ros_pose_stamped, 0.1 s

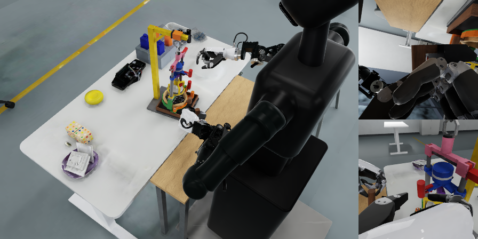R 424 -54 266, 24 95 -21, 97 -24 0, 29, tips -15 119 192, -16 175 200, -26 128 150, -48 134 143, -69 139 137. L 317 87 164, 19 -95 -24, 95 24 -20, 19, tips 57 136 191, 60 178 201, 60 135 146, 80 139 136, 101 145 128. Camera -145 775 1143, 40 -48 -78, -77 -64 0
right_pose: {position: {x: 0.4238, y: -0.0542, z: 0.2658}, orientation: {x: -0.614, y: -0.480, z: -0.495, w: 0.384}}
right_gripper: {position: 0.0291}
right_thumb: {thumb_x: -0.0148, thumb_y: 0.1191, thumb_z: 0.1919}
right_index: {index_x: -0.0159, index_y: 0.1750, index_z: 0.2005}
right_middle: {middle_x: -0.0263, middle_y: 0.1275, middle_z: 0.1497}
right_ring: {ring_x: -0.0477, ring_y: 0.1339, ring_z: 0.1435}
right_little: {little_x: -0.0688, little_y: 0.1393, little_z: 0.1373}
left_pose: {position: {x: 0.3175, y: 0.0871, z: 0.1639}, orientation: {x: 0.435, y: 0.658, z: -0.438, w: 0.432}}
left_gripper: {position: 0.0189}
left_thumb: {thumb_x: 0.0573, thumb_y: 0.1361, thumb_z: 0.1905}
left_index: {index_x: 0.0601, index_y: 0.1780, index_z: 0.2005}
left_middle: {middle_x: 0.0598, middle_y: 0.1354, middle_z: 0.1461}
left_ring: {ring_x: 0.0797, ring_y: 0.1393, ring_z: 0.1362}
left_little: {little_x: 0.1006, little_y: 0.1446, little_z: 0.1283}

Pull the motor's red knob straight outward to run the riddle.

right_pose: {position: {x: 0.4208, y: -0.0589, z: 0.2645}, orientation: {x: -0.615, y: -0.480, z: -0.493, w: 0.385}}
right_gripper: {position: 0.0352}
right_thumb: {thumb_x: -0.0148, thumb_y: 0.1197, thumb_z: 0.1918}
right_index: {index_x: -0.0160, index_y: 0.1743, index_z: 0.2004}
left_pose: {position: {x: 0.3175, y: 0.0871, z: 0.1639}, orientation: {x: 0.435, y: 0.658, z: -0.438, w: 0.431}}
left_gripper: {position: 0.0000}
left_thumb: {thumb_x: 0.0573, thumb_y: 0.1355, thumb_z: 0.1907}
